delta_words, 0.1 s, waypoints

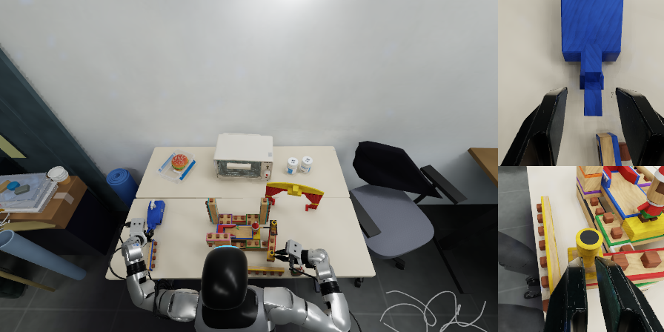R 113 913 295, -88 44 20, 22 0 98, 9. L -442 971 415, -3 71 70, 100 0 4, 37. Camera 1030, 0 78 63, 100 -1 0

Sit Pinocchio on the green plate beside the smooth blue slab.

R left 19 up 1 away 3 cw 6 close 1 L right 0 tipaway 0 close 1
